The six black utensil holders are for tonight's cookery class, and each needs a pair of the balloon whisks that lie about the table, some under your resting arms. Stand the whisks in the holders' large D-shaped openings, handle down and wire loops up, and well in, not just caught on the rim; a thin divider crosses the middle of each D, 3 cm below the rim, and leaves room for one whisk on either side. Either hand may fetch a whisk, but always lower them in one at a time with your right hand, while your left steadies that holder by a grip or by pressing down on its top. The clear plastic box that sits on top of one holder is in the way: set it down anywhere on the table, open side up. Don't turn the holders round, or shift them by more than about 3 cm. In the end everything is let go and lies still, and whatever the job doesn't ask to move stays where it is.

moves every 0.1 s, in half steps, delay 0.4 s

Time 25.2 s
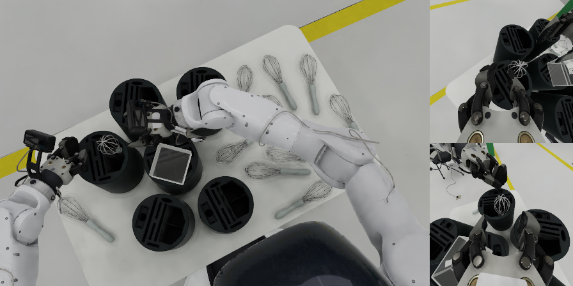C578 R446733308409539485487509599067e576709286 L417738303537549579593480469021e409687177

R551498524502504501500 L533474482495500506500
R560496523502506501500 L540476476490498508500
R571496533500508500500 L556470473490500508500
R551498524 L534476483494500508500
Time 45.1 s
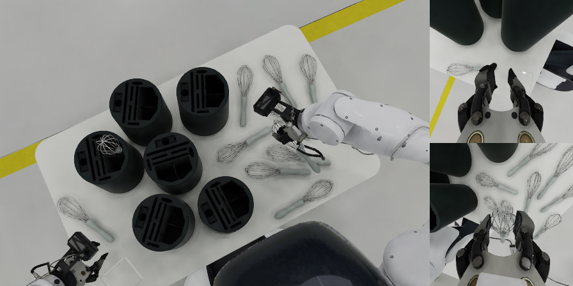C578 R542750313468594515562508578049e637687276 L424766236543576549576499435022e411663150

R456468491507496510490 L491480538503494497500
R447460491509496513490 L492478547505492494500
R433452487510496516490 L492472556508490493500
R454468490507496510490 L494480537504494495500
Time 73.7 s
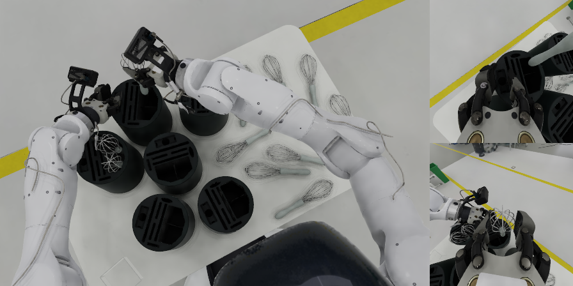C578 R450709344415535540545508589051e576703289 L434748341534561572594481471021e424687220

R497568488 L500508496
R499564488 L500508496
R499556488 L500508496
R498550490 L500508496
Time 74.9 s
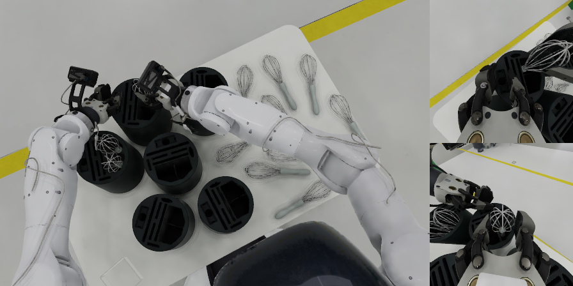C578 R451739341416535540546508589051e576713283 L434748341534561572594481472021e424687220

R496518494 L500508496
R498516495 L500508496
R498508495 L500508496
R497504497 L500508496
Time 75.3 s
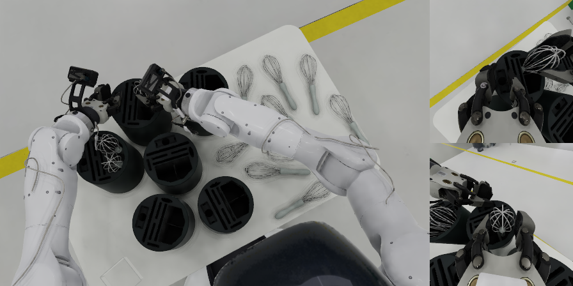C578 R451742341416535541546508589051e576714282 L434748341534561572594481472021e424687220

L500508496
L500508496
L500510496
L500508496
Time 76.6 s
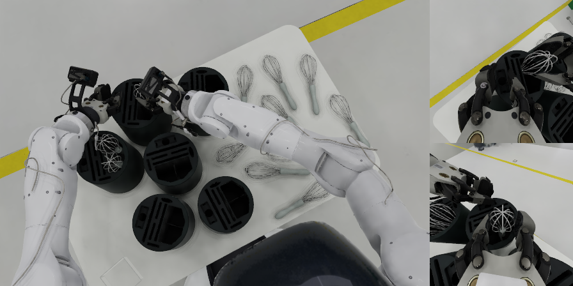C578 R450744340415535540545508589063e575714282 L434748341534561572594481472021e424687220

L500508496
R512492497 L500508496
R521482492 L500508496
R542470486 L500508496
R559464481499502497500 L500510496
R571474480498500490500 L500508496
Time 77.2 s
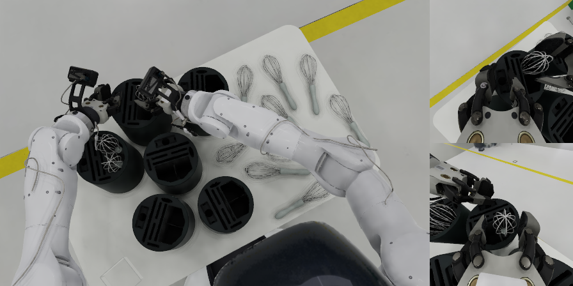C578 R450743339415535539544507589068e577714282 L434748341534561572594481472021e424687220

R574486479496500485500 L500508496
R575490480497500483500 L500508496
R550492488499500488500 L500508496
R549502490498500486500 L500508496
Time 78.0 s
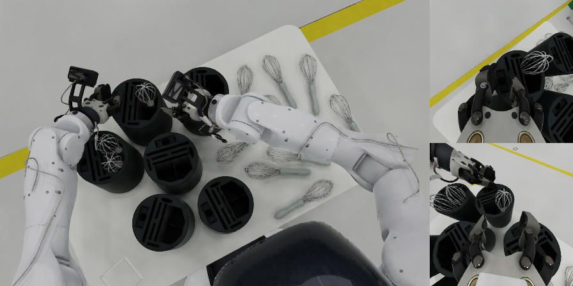C578 R471737331421549537544504590068e598712284 L434748341534561572594481472021e424687220

R561516482495498478500 L500508496
R567518483496498476500 L500508496
R567520483494498475500 L500508496
R567522483495496473500 L500508496
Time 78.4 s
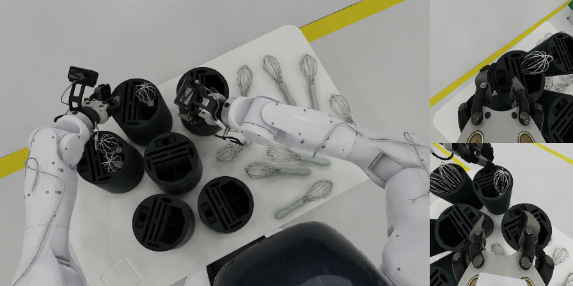C578 R482739327428560534543501590068e605709284 L434748341534561572594481472021e424687220

R564522486496496476500 L500508496
R562524485494496475500 L500508496
R566528482494496475500 L500508496
R559526483495498478500 L500508496
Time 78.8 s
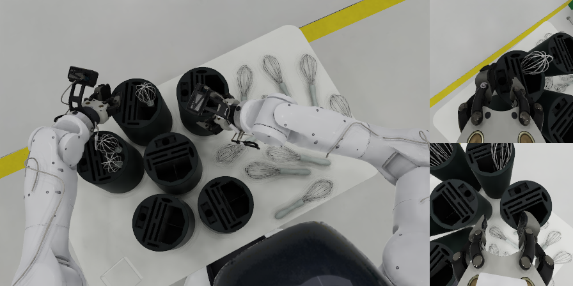C578 R495743323439574530541497591068e611705285 L434748341534561572594481472021e424687220

R560530484494496475500 L500508496
R563532483492494474500 L500508496
R560530486493496477500 L500508496
R558532485493496477500 L500508496
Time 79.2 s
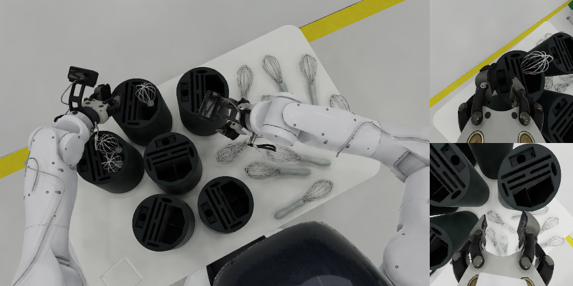C578 R508749319452584525537494593068e615702285 L434748341534561572594481472021e424687220

R561536482492496474500 L500508496
R558536485491496476500 L500508496
R558538485491496476500 L500508496
R560540484491496476500e507478508 L500508496
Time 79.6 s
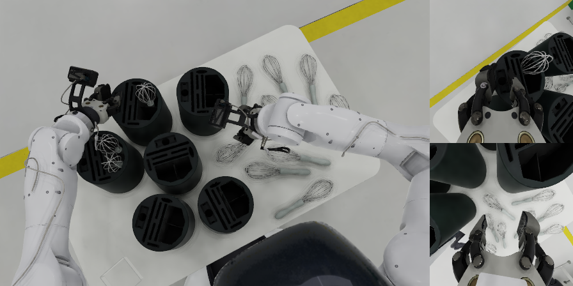C578 R519756315467593518532493594068e617700285 L434748341534561572594481472021e424687220

R560540484491496476500e507474510 L500508496
R561542491491496476500 L500508496
R559546487490496478500 L500508496
R556548484490496478500 L500508496
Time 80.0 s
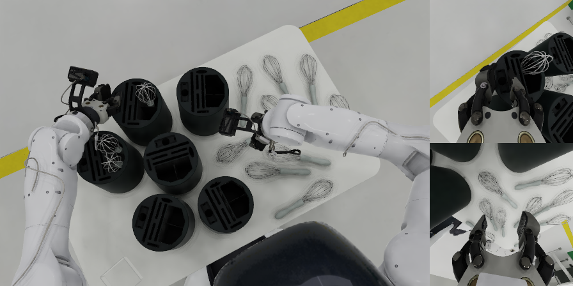C578 R531764311483598511527494596068e618698285 L434748341534561572594481472021e424687220

R535530490493496486500e498484510 L500508496
R524530491496498489500e495480511 L500508496
R527532499498498490500 L500508496
R527536495496498489500 L500508496
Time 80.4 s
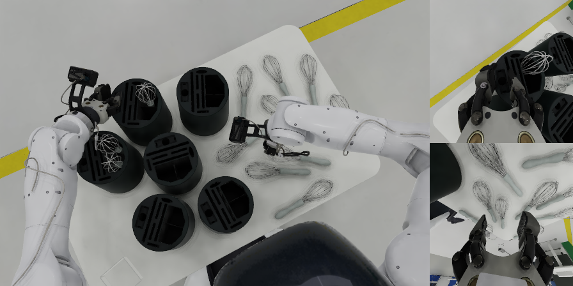C578 R543773309499600504523496597068e619696286 L434748341534561572594481472021e424687220

R520528494497500492500 L500508496
R511524494e494490508 L500508496
R506522496e493486510 L500508496
R505516503 L500508496
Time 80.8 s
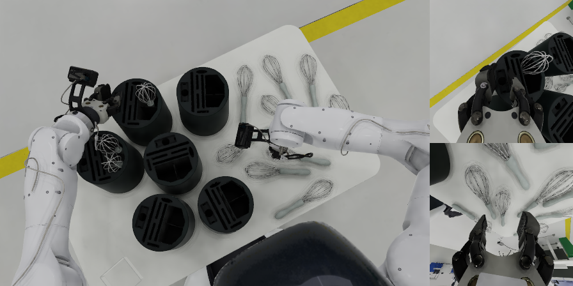C578 R547779307505600502521497598068e618694288 L434748341534561572594481472021e424687220

R504514502 L500508496
R502516501 L500508496
R503518497 L500508496
R503516497e492492507 L500508496
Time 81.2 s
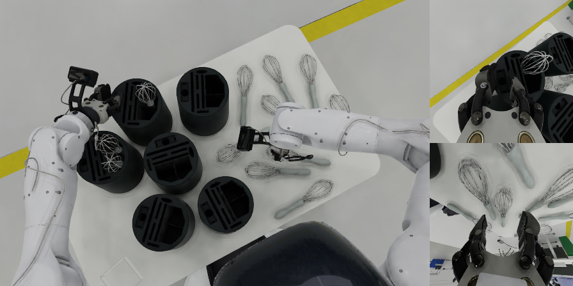C578 R549784306507600501521498598068e617694288 L434748341534561572594481472021e424687220

R503510497e493486510 L500508496
R503502503 L500508496
L500508496
L500508496
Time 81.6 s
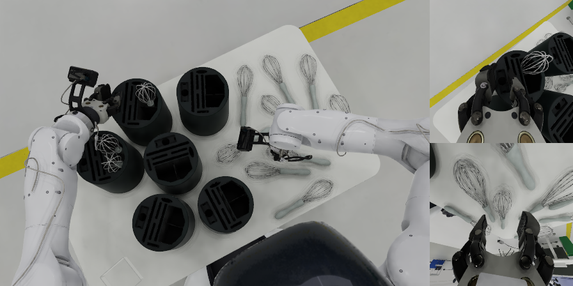C578 R549787306507600500521498598068e616694289 L434748341534561572594481472021e424687220

L500508496
L500508496
L500508496
L500510496
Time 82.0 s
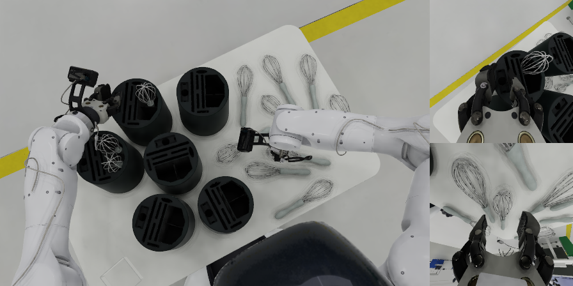C578 R549787307507600501521498598068e615693289 L434748341534561572594481472021e424687220

L500508496
R499520497500498500500 L500508496
R497542497500496500500 L500508496
R501534494 L500508496
R503528495 L500508496
R501530498 L500508496
R504534495 L500508496
R503526495 L500508496
R502520496 L500508496
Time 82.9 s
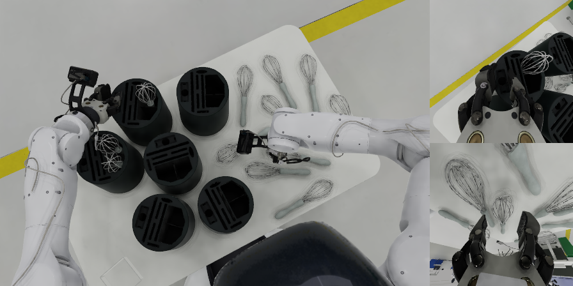C578 R549793307507600501520497598068e613695289 L434748341534561572594481472021e424687220

R502518496 L500508496
R503518497 L500508496
R503516497 L500508496
R502516496 L500508496
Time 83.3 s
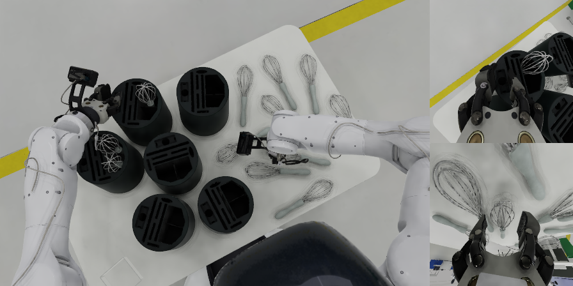C578 R549799306507600501520498598068e612697289 L434748341534561572594481472021e424687220

R502514496 L500508496
R502508496 L500508496
L500508496
L500508496
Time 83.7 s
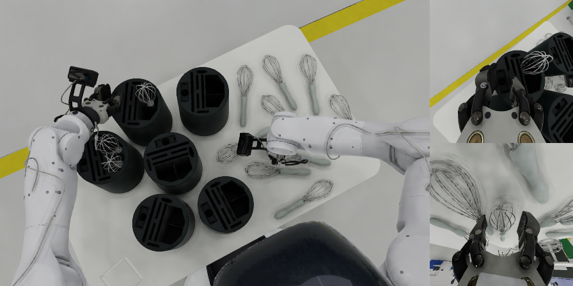C578 R549802306507600501520497598068e611698289 L434748341534561572594481472021e424687220

L500508496
L500508496
L500508496
L500508496
L500508496
R500500500500500500460 L500508496
R500500500500500500460 L500508496
R500500500500500500460 L500510496
R500500500500500500460 L500508496
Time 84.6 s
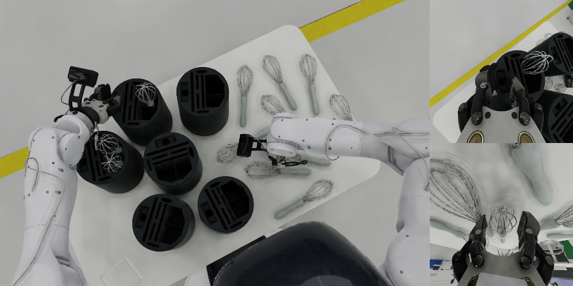C578 R550803306507600501519498598068e611699289 L434748341534561572594481472021e424687220

R500500500500500500460 L500508496
R500500500500500500460 L500508496
R500478500 L500508496
R502456501498498499490 L500508496
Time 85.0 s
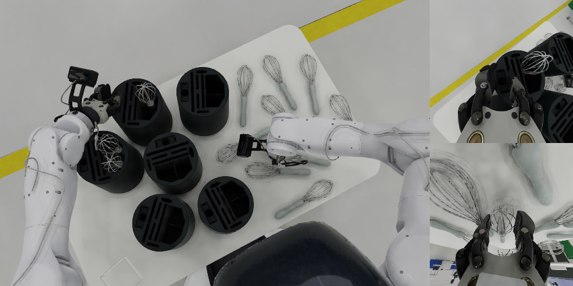C578 R550803306507600501519498598050e611699289 L434748341534561572594481472021e424687220

R490430507503500503490 L500508496
R481416509506504505490 L500510496
R457404511511506514490 L500508496
R440400516517508521490 L500508496
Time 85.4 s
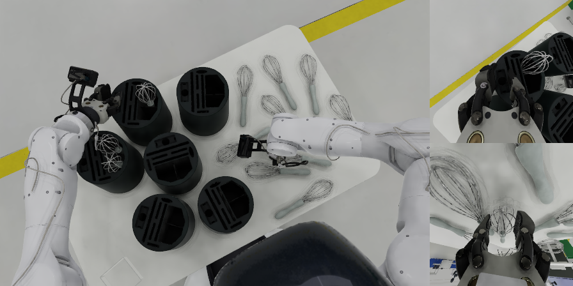C578 R550799305508600500519499598050e612697289 L434748341534561572594481472021e424687220

R426404517521510525490 L500508496
R417410517522510528490 L500508496
R414416515521510530490 L500508496
R411420516522510532490 L500510496
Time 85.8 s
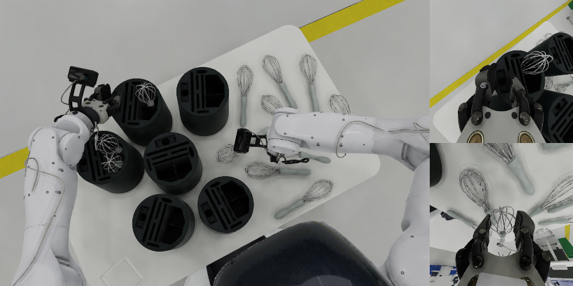C578 R542781307500600507523493597050e616692290 L434748341534561572594481472021e424687220

R410424513522508532490 L500508496
R411424512521508532490 L500508496
R409424511520510533490 L500508496
R407424510520510533490 L500508496
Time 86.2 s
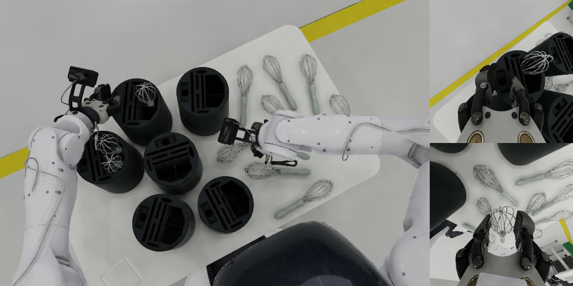C578 R525764311480595524534484593050e615689291 L434748341534561572594481472021e424687220

R410426509518508533490 L500508496
R410424509517506534490 L500508496
R410422509517506534490 L500508496
R411424507515506534490 L500510496
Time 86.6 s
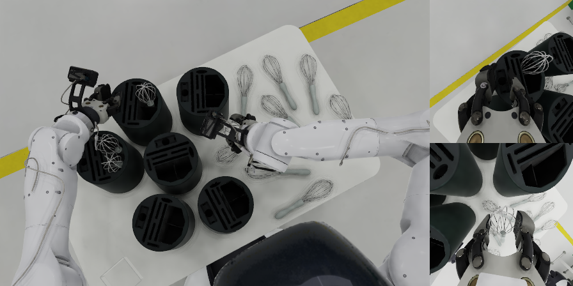C578 R507749314462583540545479587050e611690292 L434748341534561572594481472021e424687220

R413422508514506535490 L500508496
R415422511516506536490 L500508496
R418422515516504536490e451538493 L500508496
R417424517515504534490e447544486 L500508496
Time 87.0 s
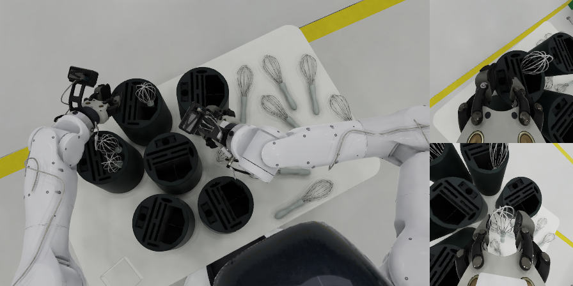C578 R489733317446566552555480581050e603693293 L434748341534561572594481472021e424687220

R417426517514504535490 L500508496
R415424516514502535490 L500510496
R426434512513502530490 L500508496
R432442508512502527490e441536475 L500508496
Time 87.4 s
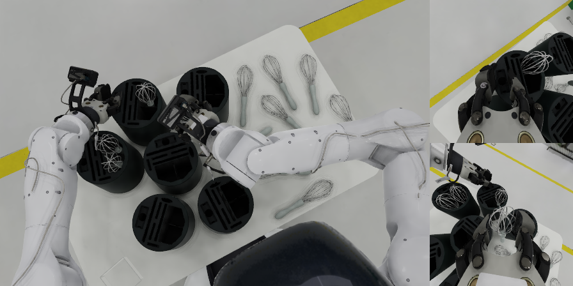C578 R472716321434543562562485577050e593698293 L434748341534561572594481471021e424687220

R441454504509502524490e447538471 L500510496
R449464501503500521490 L500508496
R471480500501500512490 L500508496
R491494500 L500508496
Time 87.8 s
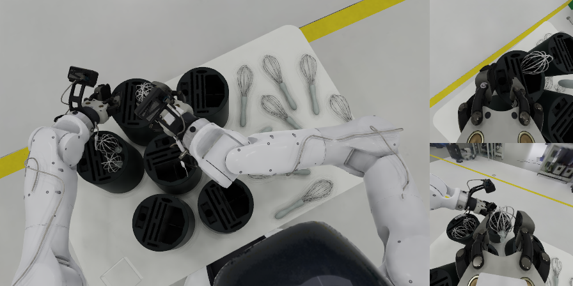C578 R457701324427519566566491575050e583704290 L434748341534561572594481471021e424687220

L500508496
L500510496
L500510496
L500508496
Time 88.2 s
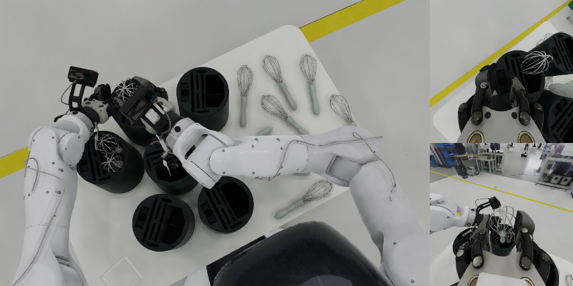C578 R451697324426511566566496575050e576708287 L434748341534561572594481471021e424687220

L500508496
L500508496
R501514503502500501490 L500508496
R501530503 L500508496
R501554503 L500508496
R500564504 L500508496
R502576505e506542468 L500508496
R501580503e506544463 L500510496
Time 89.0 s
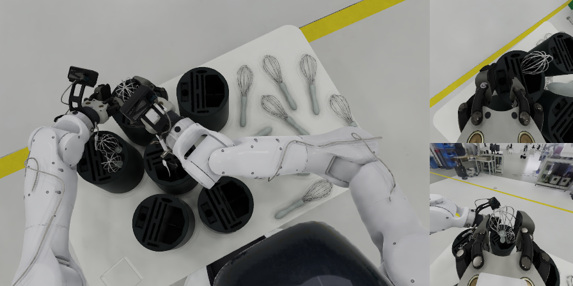C578 R451699324426510567567496574050e576710285 L434748341534561572594481471021e424687220

R501570503 L500510496
R501568503497500497490 L500508496
R500570504496500494490 L500508496
R499568502494498493490 L500508496
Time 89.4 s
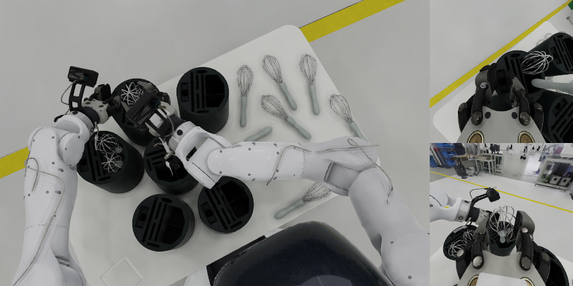C578 R451712325426510567567495574050e577715281 L434748341534561572594481471021e424687220

R499564502496498494490 L500508496
R500560504495500496490 L500508496
R499552502495500496490 L500508496
R498540499497500497490 L500508496
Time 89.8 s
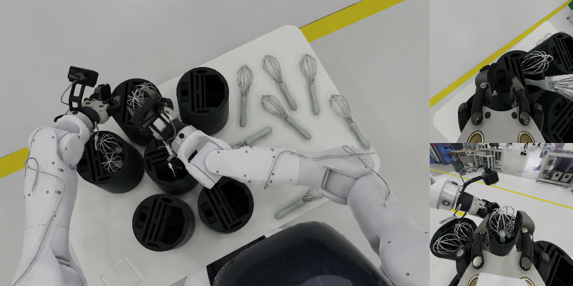C578 R451725326427514566566495575050e577719277 L434748341534561572594481471021e424687220

R498534499497498497490 L500508496
R498532499 L500508496
R500524500 L500508496
R499520497496500498490 L500510496
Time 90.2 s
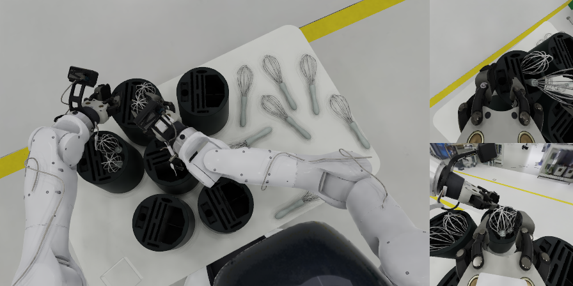C578 R451735328427517567567494574050e577721275 L434748341534561572594481471021e424687220

R499518497 L500508496
R498514499 L500508496
R498516499 L500508496
R498516499499500497490 L500508496
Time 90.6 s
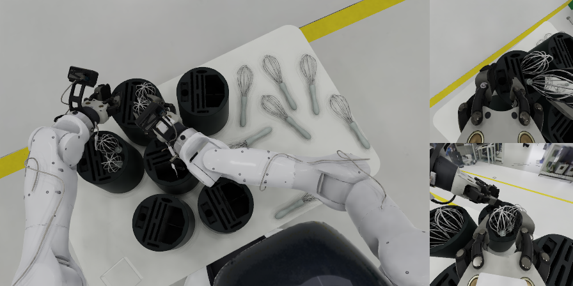C578 R451740328427519566566495575050e576722274 L434748341534561572594481471021e424687220

R498512499 L500508496
R498504499 L500508496
L500510496
L500508496
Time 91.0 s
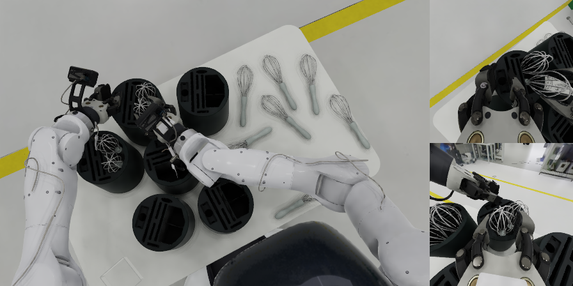C578 R451743328428520566566495575050e576722273 L434748341534561572594481471021e424687220

L500508496
L500508496
L500508496
L500510496
L500510496
R501502498500498500519 L500508496
R500502500500500500519 L500508496
R502500501500500500516 L500508496
R502500501500500500505 L500508496
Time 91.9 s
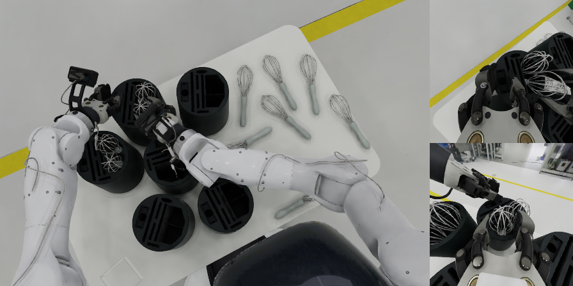C578 R451743328428521566566494575050e575722273 L434748341534561572594481471021e424687220

L500508496
L500508496
L500510496
R508490493 L500510496
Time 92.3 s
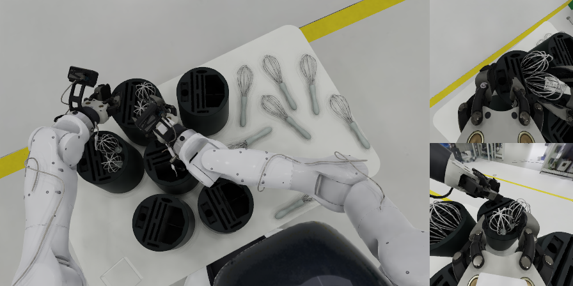C578 R451743328427521565566494575067e575722273 L434748341534561572594481471021e424687220

R517482483 L500508496
R535474472499500502500 L500508496
R552472464496500500500 L500508496
R540482476 L500510496
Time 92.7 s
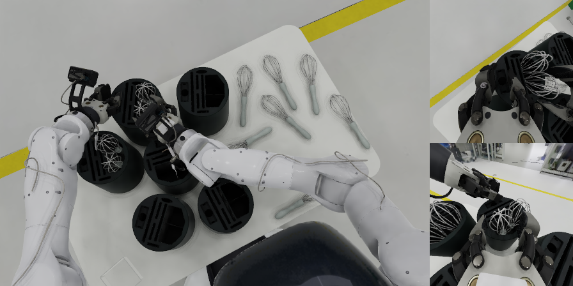C578 R451743327427521565566494575067e577722274 L434748341534561572594481471021e424687220

R543492478490502502500 L500508496
R558500474479504503500 L500508496
R571500471476504504500 L500508496
R546498486488502503500 L500508496
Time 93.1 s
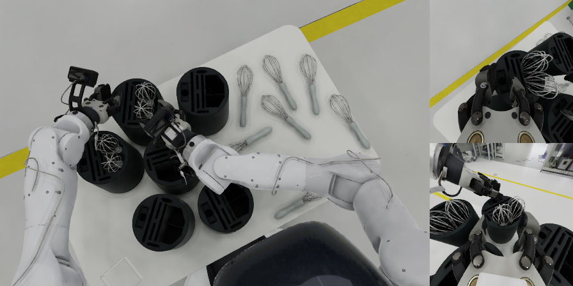C578 R458737322427522565566496575067e586723274 L434748341534561572594481471021e424687220

R545508488481504502500e540514476 L500508496
R559514483471506504500e548516467 L500508496
R553512485476504504500 L500508496
R557518487475506502500 L500510496
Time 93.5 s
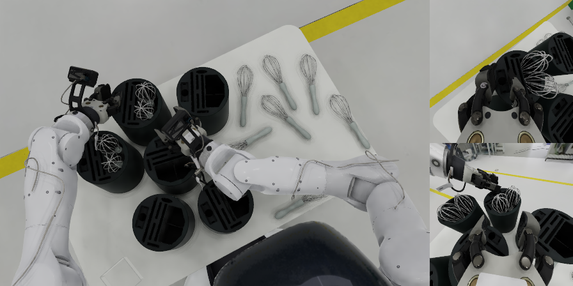C578 R469737317427528563567507574067e595724272 L434748341534561572594481471021e424687220

R564520486468508503500 L500510496
R549516490477506502500 L500508496
R550518492477508502500e536508466 L498492495
R561524487468510503500e542508458 L495478491
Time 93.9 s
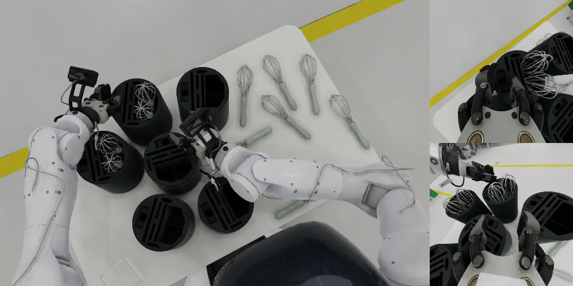C578 R479739314428538558569523569067e604725268 L434748341534561572594481471021e424687220

R546518491478508501500 L494476495
R548518491478510501500 L500462487
R560522486468512503500 L508454473503502499500
R547518493480510500500 L505462480
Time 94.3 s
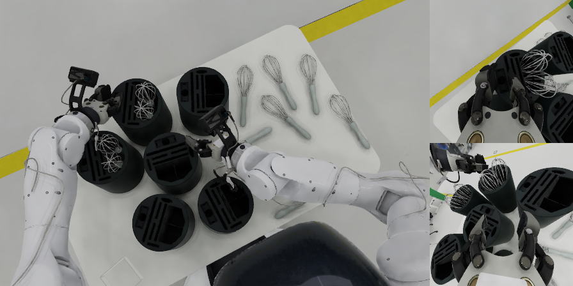C578 R490743311430548553571538559067e611726263 L434748340534562570594481471021e423686219

R547518493480510500500 L509464471503504499500
R556522484471512500500e527502460 L518460456503506497500
R548518491478510499500e521504464 L512464464
R542516491480510500500 L514472460503504499500
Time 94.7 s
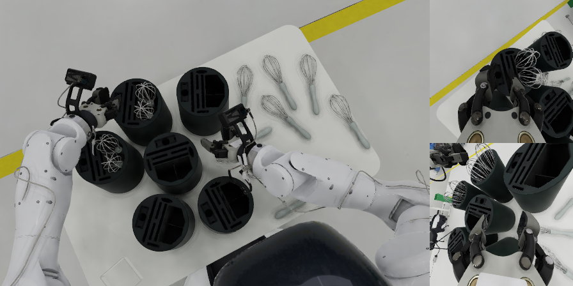C578 R499747309433556549574547547067e618726257 L434742336535561571594481470021e418684213

R550518488474514499500 L522474444503506499500
R549518490477514498500 L518476447503506499500
R549518490478512499500 L518480447503506497500
R554520488474514499500 L523482440503508497500
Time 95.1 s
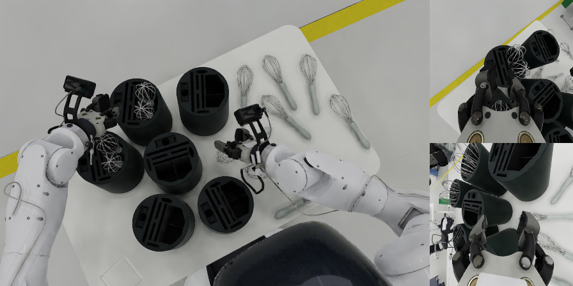C578 R508750307436564543577555534067e623726251 L438736328538560570592480467021e413681204

R551520490479514497500 L517486444502506496500
R549518490479514497500e511502466 L517490444503506497500e489500447
R553520485475516497500e511502463 L519492436503506497500e491500439
R547516489479516497500 L516496441503506497500
